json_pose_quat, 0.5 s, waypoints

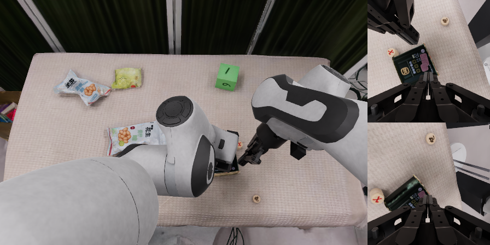R 382 -149 115, -37 38 -85, -83 27 48, 1. L 367 -64 122, -2 -33 -94, -97 23 -6, 1. Camera 186 18 839, 38 2 -93, 9 -100 1
{"right": {"position": [0.382, -0.149, 0.115], "rotation": [0.051, 0.539, -0.796, -0.270], "gripper": 0.001}, "left": {"position": [0.367, -0.064, 0.122], "rotation": [0.114, 0.608, -0.776, 0.126], "gripper": 0.001}}

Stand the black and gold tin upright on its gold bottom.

{"right": {"position": [0.399, -0.178, 0.087], "rotation": [-0.068, 0.712, -0.678, -0.169], "gripper": 0.000}, "left": {"position": [0.365, -0.027, 0.120], "rotation": [0.129, 0.622, -0.761, 0.131], "gripper": 0.000}}
